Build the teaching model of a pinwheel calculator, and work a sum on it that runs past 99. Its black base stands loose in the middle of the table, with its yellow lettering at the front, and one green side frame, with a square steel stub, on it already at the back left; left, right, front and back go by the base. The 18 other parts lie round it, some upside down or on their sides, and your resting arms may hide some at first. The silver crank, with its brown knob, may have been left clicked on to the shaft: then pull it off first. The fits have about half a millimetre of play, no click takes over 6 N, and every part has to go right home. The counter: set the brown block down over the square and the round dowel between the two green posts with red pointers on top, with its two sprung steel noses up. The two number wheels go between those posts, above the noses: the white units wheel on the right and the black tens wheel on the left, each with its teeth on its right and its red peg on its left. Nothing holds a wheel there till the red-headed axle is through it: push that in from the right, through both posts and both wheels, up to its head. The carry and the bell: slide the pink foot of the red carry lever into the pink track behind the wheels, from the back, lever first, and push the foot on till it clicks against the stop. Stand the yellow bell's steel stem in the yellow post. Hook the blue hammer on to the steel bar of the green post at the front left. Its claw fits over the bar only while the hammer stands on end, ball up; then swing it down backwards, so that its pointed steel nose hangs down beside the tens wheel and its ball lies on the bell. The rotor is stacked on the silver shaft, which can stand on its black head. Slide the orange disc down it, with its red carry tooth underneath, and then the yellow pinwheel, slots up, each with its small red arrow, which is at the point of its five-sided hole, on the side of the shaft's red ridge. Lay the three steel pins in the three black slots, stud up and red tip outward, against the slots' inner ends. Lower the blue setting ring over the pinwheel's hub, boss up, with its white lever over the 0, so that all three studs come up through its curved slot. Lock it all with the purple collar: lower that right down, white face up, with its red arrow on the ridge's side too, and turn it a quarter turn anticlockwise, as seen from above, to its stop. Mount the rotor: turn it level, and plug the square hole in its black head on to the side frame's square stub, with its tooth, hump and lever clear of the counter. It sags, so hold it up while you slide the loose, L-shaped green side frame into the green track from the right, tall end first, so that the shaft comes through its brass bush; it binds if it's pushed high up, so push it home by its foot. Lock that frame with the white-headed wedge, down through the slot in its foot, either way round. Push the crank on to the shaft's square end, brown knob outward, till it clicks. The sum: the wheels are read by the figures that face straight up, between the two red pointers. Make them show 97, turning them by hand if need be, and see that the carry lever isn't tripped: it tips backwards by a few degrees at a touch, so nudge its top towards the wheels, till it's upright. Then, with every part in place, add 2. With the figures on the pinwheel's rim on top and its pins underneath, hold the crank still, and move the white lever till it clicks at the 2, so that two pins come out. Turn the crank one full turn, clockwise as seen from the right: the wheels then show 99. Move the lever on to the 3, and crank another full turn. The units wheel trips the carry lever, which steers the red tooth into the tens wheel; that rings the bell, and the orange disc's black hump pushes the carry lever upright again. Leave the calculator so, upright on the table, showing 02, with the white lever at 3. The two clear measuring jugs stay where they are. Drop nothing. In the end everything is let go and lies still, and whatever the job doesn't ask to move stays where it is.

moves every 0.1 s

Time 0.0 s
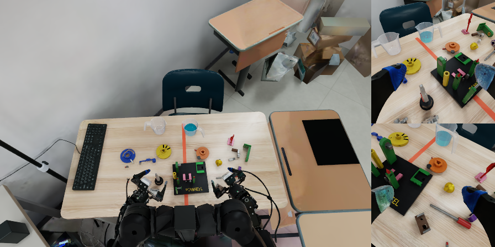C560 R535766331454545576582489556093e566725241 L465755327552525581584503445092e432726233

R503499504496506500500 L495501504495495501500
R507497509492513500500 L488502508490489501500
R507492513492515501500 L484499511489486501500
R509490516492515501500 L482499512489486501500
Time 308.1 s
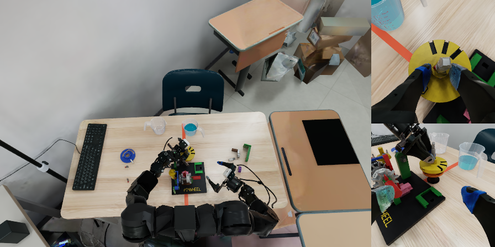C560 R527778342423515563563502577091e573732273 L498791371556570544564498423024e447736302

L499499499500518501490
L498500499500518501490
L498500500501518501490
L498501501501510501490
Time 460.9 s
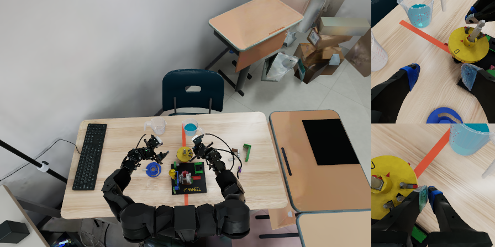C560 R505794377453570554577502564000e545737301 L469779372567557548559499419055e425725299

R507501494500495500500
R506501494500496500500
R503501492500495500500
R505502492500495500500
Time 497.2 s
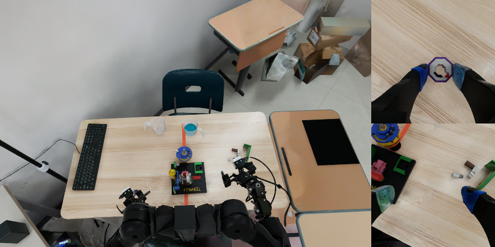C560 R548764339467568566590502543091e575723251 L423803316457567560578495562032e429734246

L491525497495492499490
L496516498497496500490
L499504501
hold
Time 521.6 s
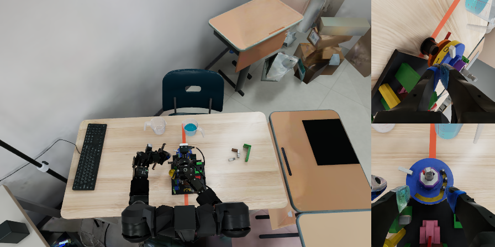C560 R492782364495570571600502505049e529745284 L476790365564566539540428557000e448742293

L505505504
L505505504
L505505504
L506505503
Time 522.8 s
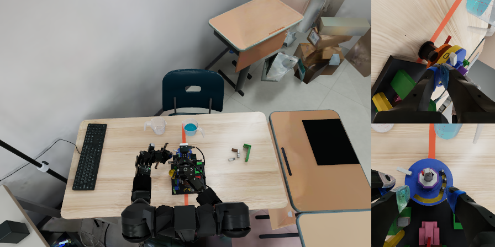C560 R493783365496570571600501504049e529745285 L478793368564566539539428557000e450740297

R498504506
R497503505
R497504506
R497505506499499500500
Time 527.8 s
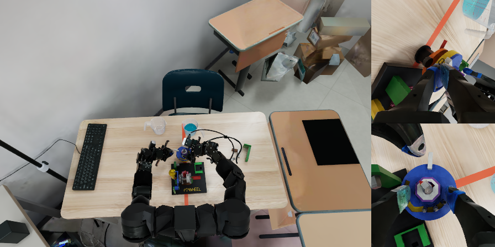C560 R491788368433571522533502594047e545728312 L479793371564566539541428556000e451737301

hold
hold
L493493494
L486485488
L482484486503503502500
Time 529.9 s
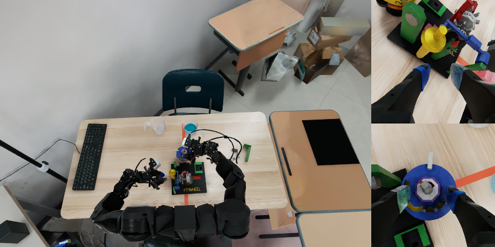C560 R491788368433571522533502594047e545728312 L471786331576563516547464420028e417729276

L504511464516527509500
L506508475513520506500
L507505485512516504500
L507505487511515503500
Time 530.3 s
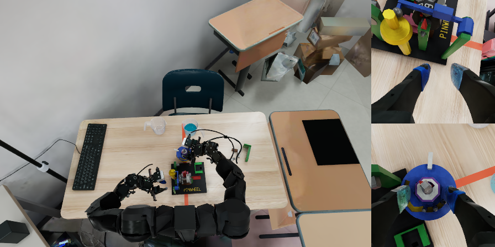C560 R491788368433571522533502594047e545728312 L472789322572569507523486404028e414724278

L508506487511514503500e498494507
L511509490509512503500e500496510
L511511492508512503500
L507506499505505502500
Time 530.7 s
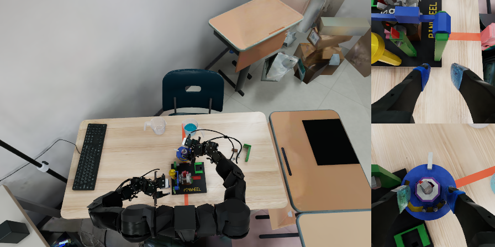C560 R491788368433571522533502594047e545728312 L477793318571570503506498400028e414724280

L504502500
hold
hold
hold
L502504500
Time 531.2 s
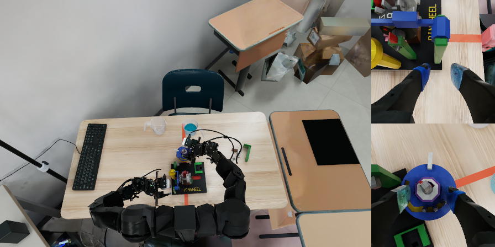C560 R491788368433571522533502594047e545728312 L477793318571570504506499400028e415725281

L505508501
L505507500
L504506500
L504507500
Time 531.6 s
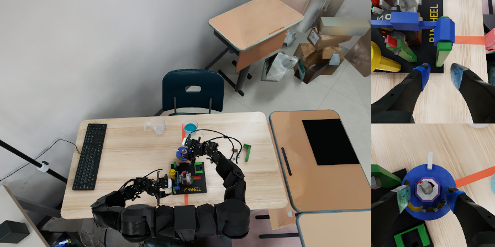C560 R491788368433571522533502594047e545728312 L479795319571570504506499400028e416726281

L505507500
L505507500
L505507500
L505506499
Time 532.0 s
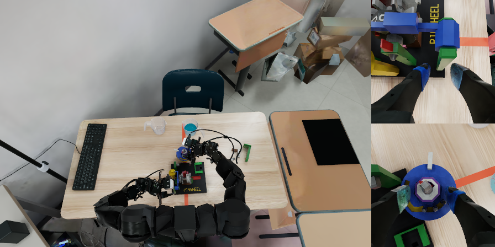C560 R491788368433571522533502594047e545728312 L482797319571570504507500400028e418728282

L504505499
L502504499
L500502499
L500501499500500500472
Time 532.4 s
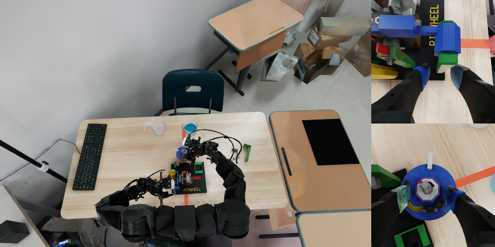C560 R491788368433571522533502594047e545728312 L482798319571570504507500400022e419729282

L499501499500500500472
L499501499500500500486
L499502500500500501490
L499502500500500501489
L500501500500500500489
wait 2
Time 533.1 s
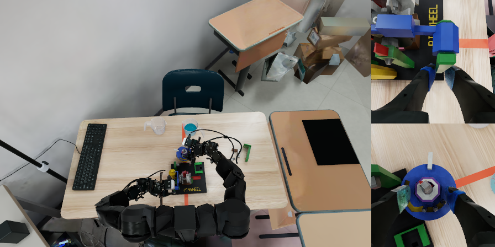C560 R491788368433571522533502594047e545728312 L483798319572570504506499400012e419729282

hold
hold
L496500502500502500490
L493500504500504500490
L490501505500505501490
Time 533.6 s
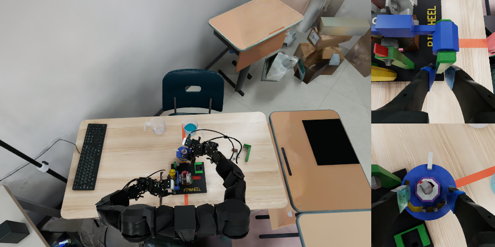C560 R491788368433571522533502594047e545728312 L483798319573568501502499400012e419729283

L490501506501505501490
L490501505501503502490
L489501506500502503490
L487501506500503502490
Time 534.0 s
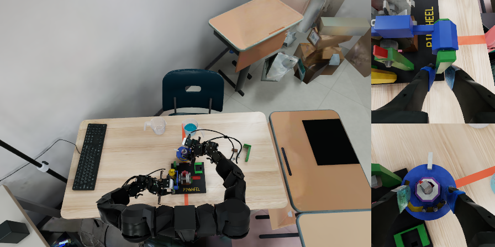C560 R491788368433571522533502594047e545728312 L481798319573568497497499400012e419729285

L486501507501503502490
L486501507501503502490
L489501505
L491501505
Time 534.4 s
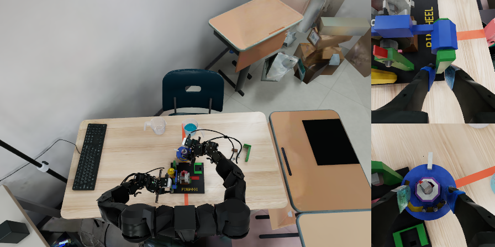C560 R491788368433571522533502594047e545728312 L480798320573568494492499400012e420728287

L492501504
L493501504
L493501504
L493501504
L493501504
L493501504
R500500500499500497500 L495501502
R500501500498500493500 L498500501500499501490
R497499500498500492500 L501500499500500500490
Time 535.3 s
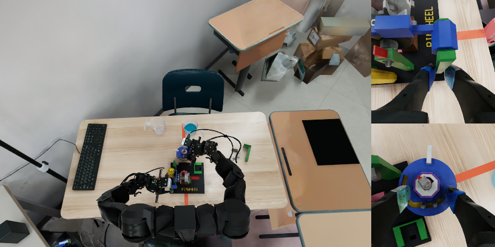C560 R493789368438576521533501594047e545728312 L479798320573568494492499400012e420728287

R495497500498500494500 L502499498500500499490
R496498500497500490500 L502499498500500499517
R498499500496500486500e489488511 L501499499500500499517
R495497500498499492500e493490509 L501499500500500499513
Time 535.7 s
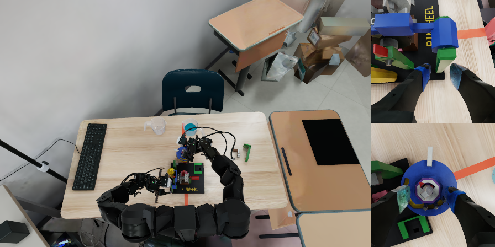C560 R491788368450585517534501594047e542725315 L479798320573568494492500400026e420728287

R499499500500498497500 L502498499
R502502500500500499471 L502499499
R502502499499501500471 L502498499
R501502499499500500483 L502499499
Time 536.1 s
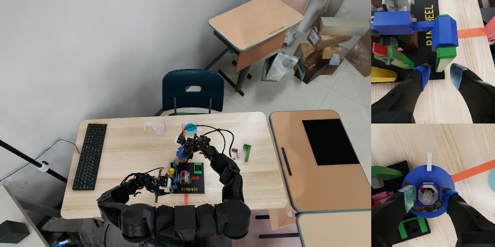C560 R490787369451585517533500594032e541724316 L479798320573568494492499400027e420728287

R501502499499500500487 L502499500
R502502499500500499487
R502502499500500499487
R501502499
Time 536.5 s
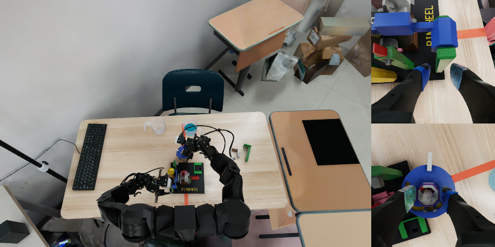C560 R490787369450585517533500594032e541724316 L479798320573568494492499400027e420728287

hold
hold
hold
R501501500500500499514
R500501499500500499508
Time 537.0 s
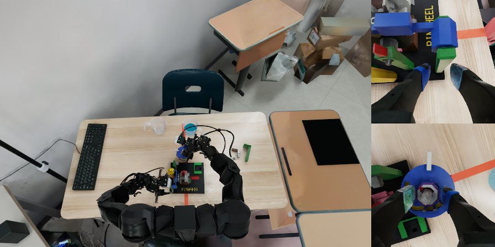C560 R491787369452586517533500594037e541724316 L479798320573568494492499400027e420728287

hold
R497498500
R497497501
R498498501
R501500500
R503503499
R502503499
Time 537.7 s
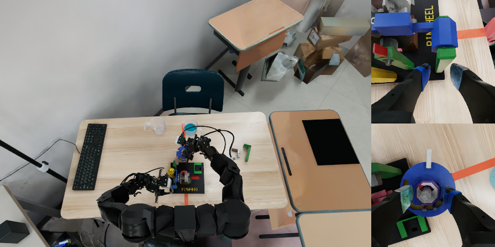C560 R491788369452586517533500594039e541724316 L479798320573568494492499400027e420728287

R504504499
R503503499
R503502499
R502501499
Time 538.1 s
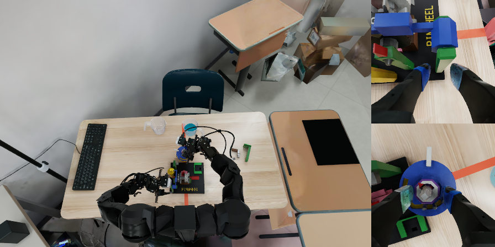C560 R492789369452586517533500594039e541724316 L479798320573568494492499400027e420728287

R502501500
hold
hold
R500500499500500501479
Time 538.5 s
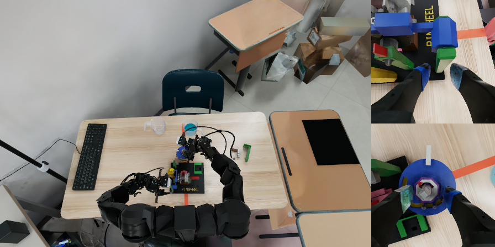C560 R492789368452586517533500594036e541724316 L479798320573568494492499400027e420728287

R500500499500500501479
R501501500500500500487
R501501500500500500487
R500500500500500500487
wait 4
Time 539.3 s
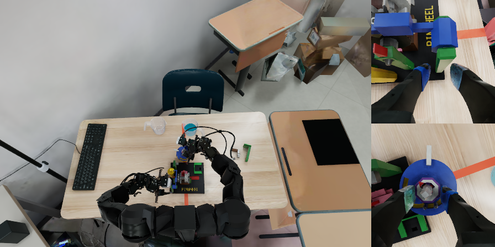C560 R492789368451585517533500594032e542724315 L479798320573568494492499400027e419728286

R500487500 L490493494
R500475500 L481487489
R500468502496505504490 L480481491500494501500
R495464503493509509490 L488476494500488500500
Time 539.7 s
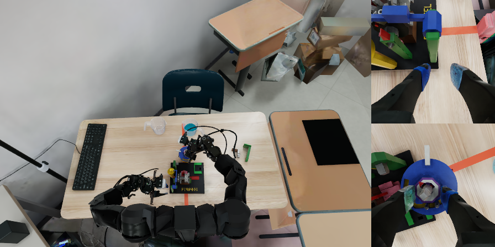C560 R495785366454588514536504593032e546724315 L474794318573568497496499400027e415724283

R495463503491511511490 L497472498501483499525
R497464504489514512490 L501471501500480500525
R500467505488515512490e512491502 L508469504500476499514
R501468504487516512490e512493501 L512467508501473499500
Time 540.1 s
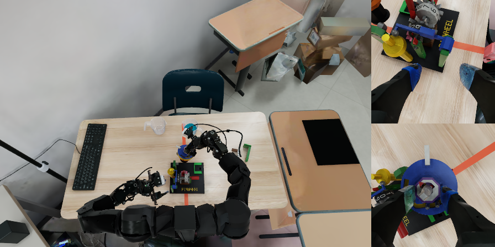C560 R495773365443582507553530579032e550723315 L474780321570567525533501406051e409716275

R502472503487516512490 L518469511500471499500
R502474502487516513490 L523471514500469498500
R503479500486515513490 L529476516501469497500
R503482499486515513490e501511491 L533481517500469496500
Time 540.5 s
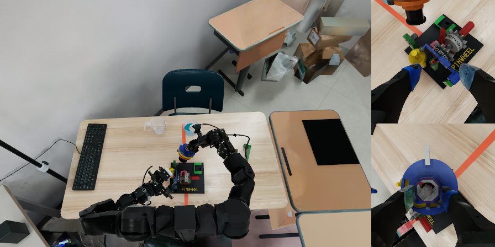C560 R497766365435575505562550560032e554722313 L479772328553567552569503427051e409718273

R503484500486516513490e499515489 L532487517500470496500
R503487500486517513490 L530492516500472496500
R500488500486516514490 L527499512499476497500e551546500
R503490500486515514490 L522502512500479498500e561544481
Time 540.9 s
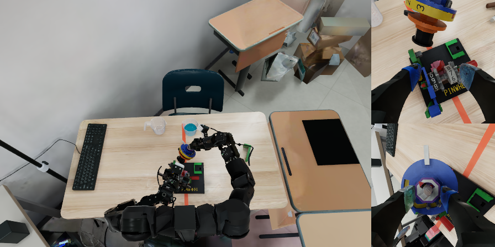C560 R500763364424565507564572528032e554728308 L491766337527563573593503463051e429738276

R506494500486516513490e496514487 L515510507498478497500
R507497500486516513490e493516486 L512514504497479497500
R503498500486516514490 L510516503497480498500
R501498499486515514490 L508517503497479498500e563506469
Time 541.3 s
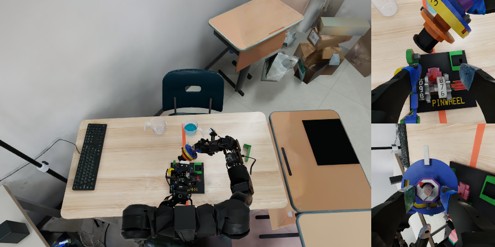C560 R504766364418556513556583497032e553733303 L495770341506561579600500493051e451748266

R503502501486516514490 L505514499497487498500e544500476
R504505501486517514490e488513487 L503510496496496498500
R503507501485517514490e485513488 L499505497
R502508500485516515490 L501502498e510498491
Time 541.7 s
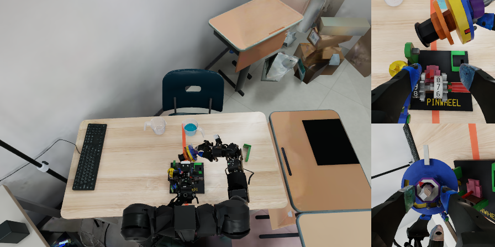C560 R507770364415548522541586470032e550738298 L496772340501563577600498501051e460748261

R502510500486515514490 L501501498e511497489
R502511501487514513490 L502501497
R500510502488513512490e484506496 L506501496
R500509503489513512490e482505498 L506501496
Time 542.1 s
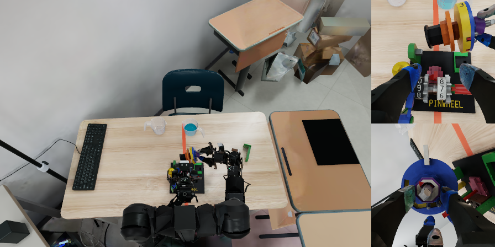C560 R510779363415541532518581445032e546740295 L494772341499563577600499502051e462747259

R499510502489513513490 L505501496
R500512501488513513490 L505501497
R499505502493508509490 L505501497e508498493
R497495503499503505490 L505501496e508498492
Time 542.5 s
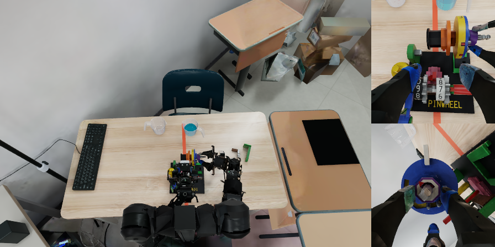C560 R511786362416538538503574432032e544741294 L495772341499563578600499502051e462748260

R500500500500500500490 L500500500500500500500
L500500500500500500500
R499498500 L502500500
R498492503502500503490 L501500501
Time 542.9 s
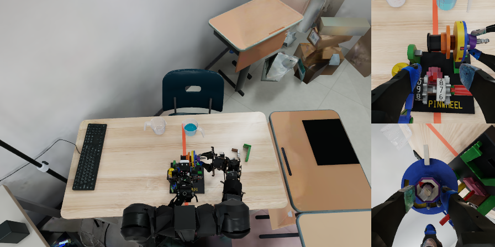C560 R511788361416540537504572431032e543742294 L494772342500563577600498502051e463747259

R498491504502500503490 L500500501
R498491504502500503490 L499501502
R498491504502500503490 L498501503
R498492504 L498500503
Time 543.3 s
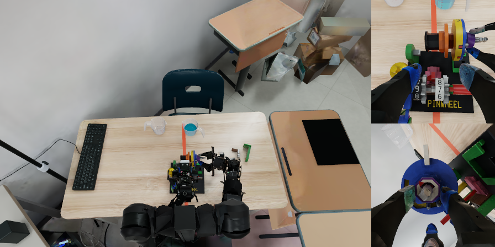C560 R511787361416539537503572431032e543742294 L495772342501564577600498501051e463747259

R499494504 L497500503
R499496503 L496499503e495501505
R500498501 L496499503e495501505
L495499504
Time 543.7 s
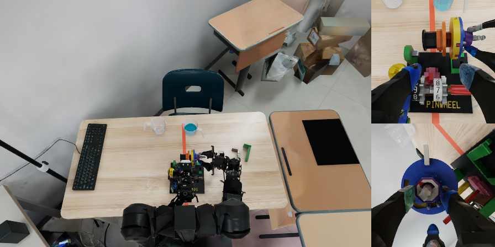C560 R510786362415538538502573432032e543741294 L496772342501563578600498500051e463747259

L495500503
L496500502
L497500501
L498501501
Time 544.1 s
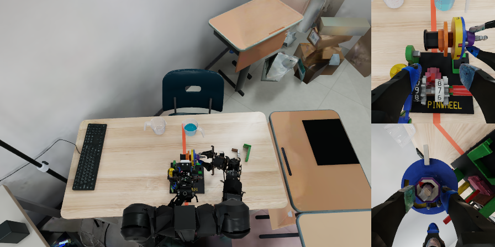C560 R510786362415538538502573432032e543741294 L495772342501563578600498500051e463747259

hold
hold
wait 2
R499503495499501503490 L501500501496500500500
R499507491497501506490 L501501503493500500500
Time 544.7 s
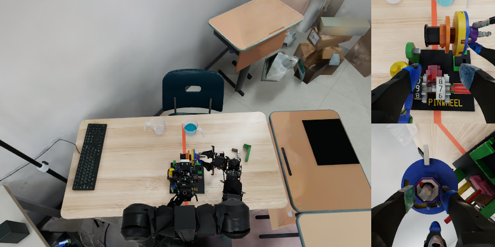C560 R510785362415535539500574433032e543741294 L495773342500567575600499501051e463748261

R500508491497500504490 L501498504497500500500
R499508490497500503490 L502498504497500500500
R499504492499500503490e492502499 L502500502495500500500
R499507489497500503490e490502498 L502498504496500500500
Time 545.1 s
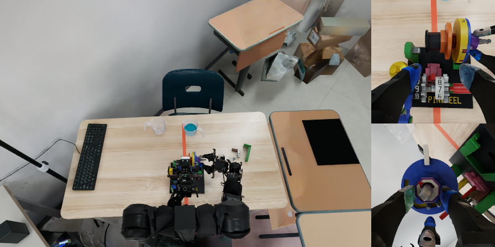C560 R511788358413533538497572431032e543742294 L495773343500571570600499501051e464748264

R497505493497501502490 L501498503
R496502494 L501498503498500500500
R498503492 L501500502496500500500
R498503490 L502499503496500500500
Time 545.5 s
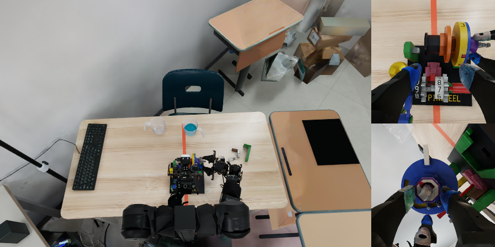C560 R511788356413532539495572431032e541743292 L495773343500575566600499501051e465748266

R496503489 L502499503496501500500e498501512
R497502493 L501498503e497501509
R498502496 L501497503
R498502498 L501500500
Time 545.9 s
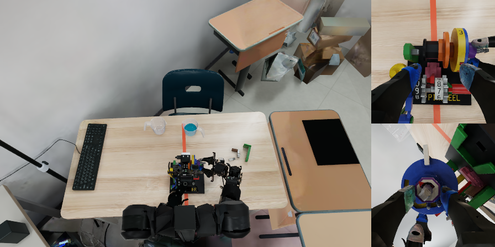C560 R510788355413532538496572430032e540743290 L495773345501576565600499500051e465748269

R498502498
R498502498
R498502498
R498502498
R498501498
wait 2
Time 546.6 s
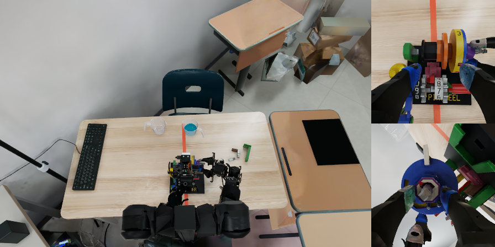C560 R510789354413532538495571430032e540744290 L496773344501576565600499500051e465748269

hold
hold
R499500499
R498501498
R496501498
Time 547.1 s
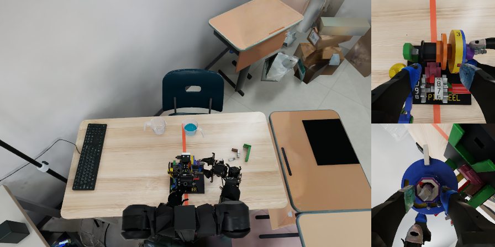C560 R509789354413532538495571430032e540744289 L496773344501576565600499500051e465748269

R496500499
R497500500
hold
hold
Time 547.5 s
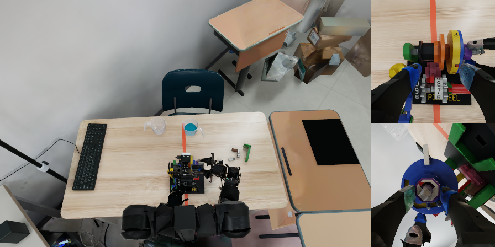C560 R509789354413532538495571430032e539744289 L496773344501576565600499500051e465748269

hold
R499500500
R497500500
R496500500
R496500500
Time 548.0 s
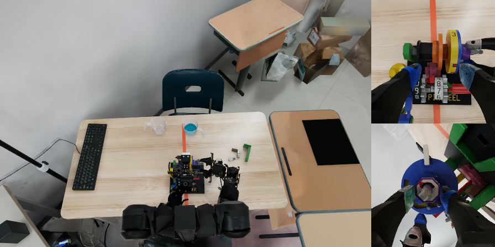C560 R508789354413532538495571430032e539744289 L496773344501576565600499500051e465748269

R497500500
R497500500
R498500500
hold
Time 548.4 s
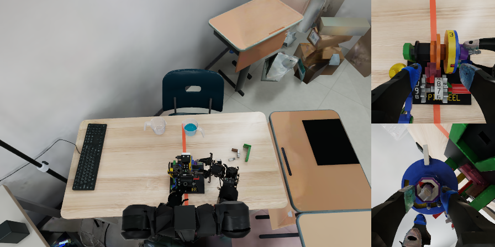C560 R507789354413532538495571430032e538744288 L496773344501576565600499500051e465748269

hold
hold
R497500500 L500502502
R495500500 L501505504501500499500
R496500500 L500503503
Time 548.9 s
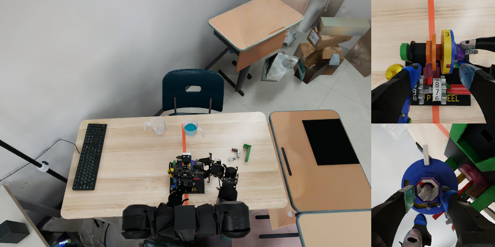C560 R506789354413532538495571430032e537744288 L497774345502576565600499499051e465748269

R496500500 L499503503
R495500500 L499504505
R496500500 L499504504
R497500500 L499503505
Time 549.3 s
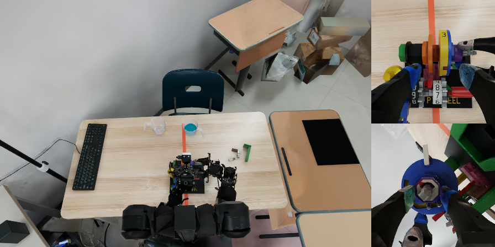C560 R504789354413532538495571430032e536744288 L496776346502576565600499499051e465748269

R497500500 L499504505
R497500500 L499503504e496500506
R498500500 L499501503e496500505
R498499500 L499499502
